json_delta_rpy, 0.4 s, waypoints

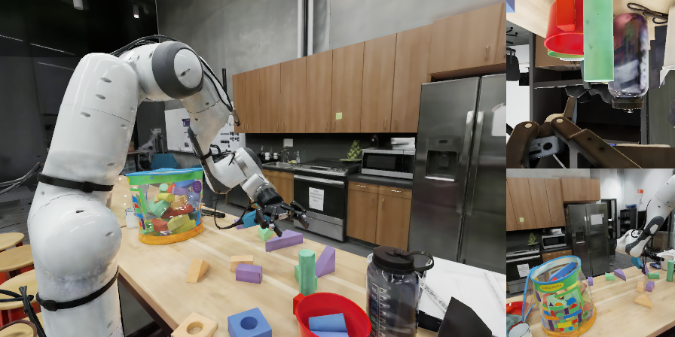R 423 -234 179, -48 -79 -38, 85 -53 3, 88. Camera -178 -470 452, 85 51 -15, 51 -86 -3

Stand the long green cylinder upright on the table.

{"arm": {"position": {"x": -8.5, "y": 7.9, "z": 7.1}, "rotation": {"roll": 1.1, "pitch": 1.7, "yaw": -0.6}}}
